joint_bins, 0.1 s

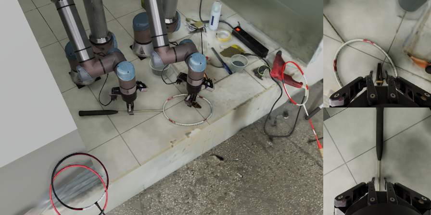R joints 85 -89 139 -140 -90 -65, 367 -101 24, 0 0 -100, -87 50 0, 31. L joints 73 -75 122 -137 -90 -40, 494 189 23, 0 0 -100, -41 91 0, 40. Camera 1152 -429 1223, -48 32 -82, 55 84 0

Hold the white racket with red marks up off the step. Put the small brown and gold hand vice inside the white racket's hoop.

128 128 128 129 128 129 0 128 128 128 128 128 128 2
